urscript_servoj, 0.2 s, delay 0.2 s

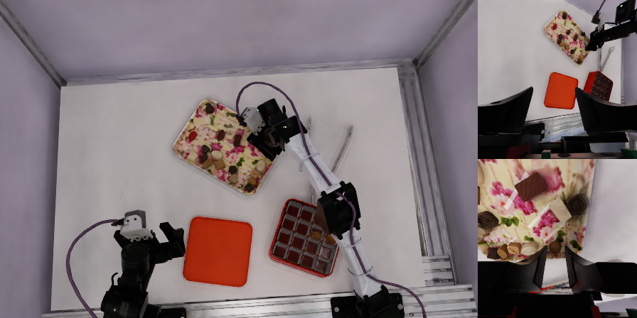R joints 24 150 138 -61 -9 -25, 487 -70 20, 20 27 -94, 78 -63 -1, 40. L joints -15 37 48 -45 -2 -26, 215 237 225, 80 -19 -57, 3 -93 36, 96. Camera 32 60 1455, 29 -2 -96, -7 -100 0
servoj([0.4248, 2.6145, 2.4031, -1.0676, -0.1524, -0.4357]) # right
rq_move(147) # right
servoj([-0.2613, 0.6489, 0.8319, -0.7797, -0.0268, -0.4606]) # left
rq_move(0) # left

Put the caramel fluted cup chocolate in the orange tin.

servoj([0.4248, 2.6071, 2.4030, -1.0680, -0.1561, -0.4386]) # right
rq_move(241) # right
